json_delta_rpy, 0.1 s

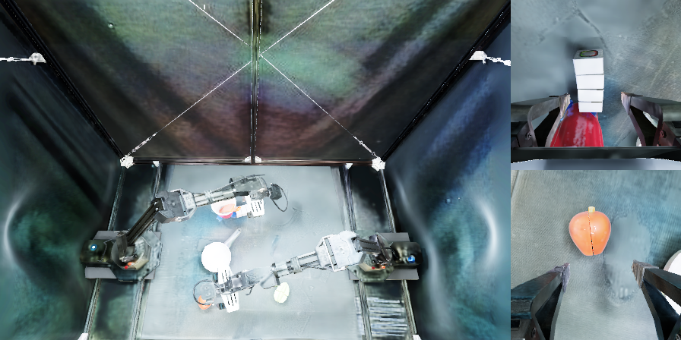R -149 131 60, -15 55 -82, 96 27 0, 64. L 185 22 64, -5 17 -98, -96 -28 0, 64. Camera -226 7 1235, 45 -1 -89, 0 -100 2

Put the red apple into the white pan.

{"right": {"position": {"x": 0.0, "y": 1.2, "z": -0.7}, "rotation": {"roll": 0.0, "pitch": -0.1, "yaw": 0.2}}, "left": {"position": {"x": 0.0, "y": 0.5, "z": -1.3}, "rotation": {"roll": 0.5, "pitch": 0.2, "yaw": 0.0}}}
